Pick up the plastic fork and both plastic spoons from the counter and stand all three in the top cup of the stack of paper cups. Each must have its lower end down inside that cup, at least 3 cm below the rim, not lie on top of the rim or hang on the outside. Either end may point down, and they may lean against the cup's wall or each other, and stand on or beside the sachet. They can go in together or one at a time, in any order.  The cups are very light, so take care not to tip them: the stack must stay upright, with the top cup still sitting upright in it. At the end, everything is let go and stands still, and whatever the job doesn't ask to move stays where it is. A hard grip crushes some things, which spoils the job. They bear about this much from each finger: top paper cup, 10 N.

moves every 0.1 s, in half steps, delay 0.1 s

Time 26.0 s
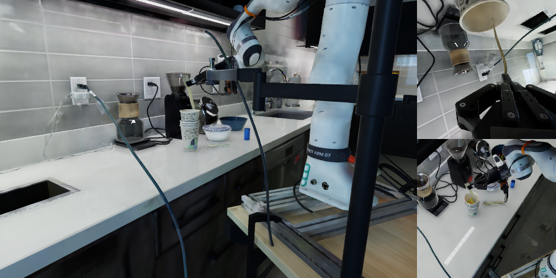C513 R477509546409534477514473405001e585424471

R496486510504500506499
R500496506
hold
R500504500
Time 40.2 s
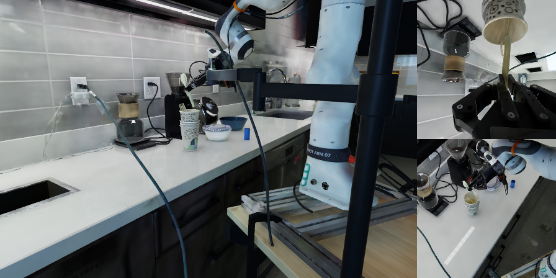C513 R477516547422556472534499406013e580425473

R500592500506502496490
R502590500504502496490
R504580502
R504572502
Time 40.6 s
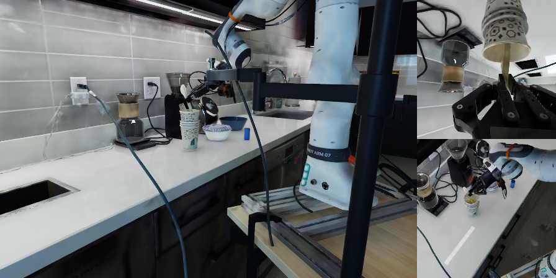C513 R477528547423557472534499406013e575427477

R504558502504504498490
R504546502504504498490
R506532502
R506520502
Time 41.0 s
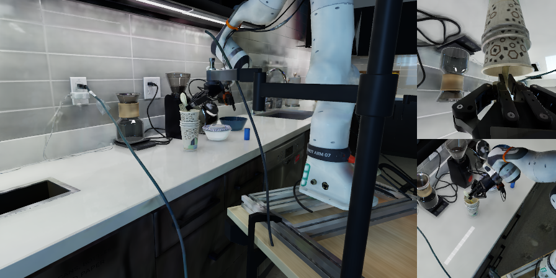C513 R476536547423557472534499406013e572428480

R506512502
R506510502
R506508502
R506508502
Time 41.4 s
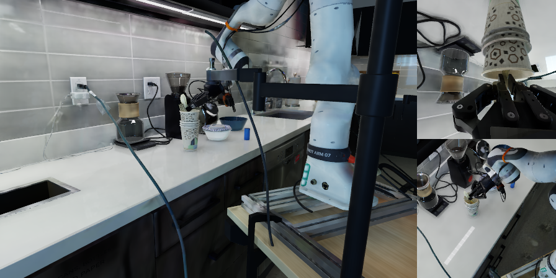C513 R476537547423558472534499406013e571429480

R506504500504502498529
R506498498502502498529
R506496496502500500529
R506494496500500500519
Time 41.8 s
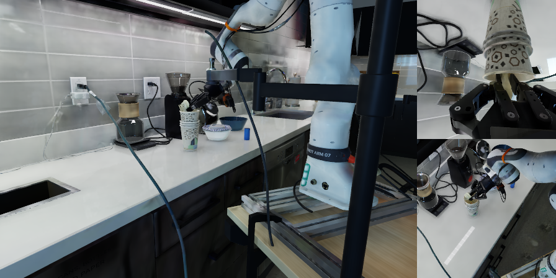C513 R477538548424559473533500406027e571429480

R506494496500500500510
R504494496
R504494494
R504494494
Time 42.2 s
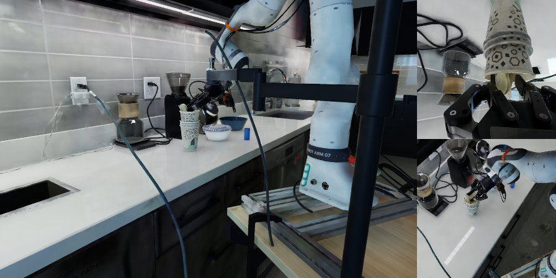C513 R477538548423559474533501406042e572429480

R504494494
R504496496
R504498498
hold
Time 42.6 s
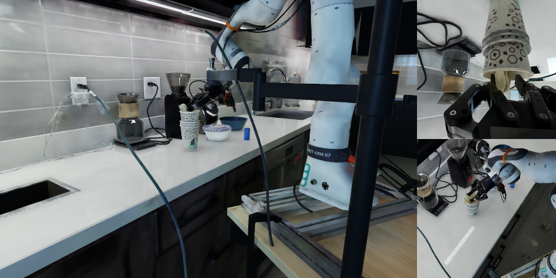C513 R477537547423558474533501406042e572428480

hold
R512488505
R524472509
R545446516
R561422519
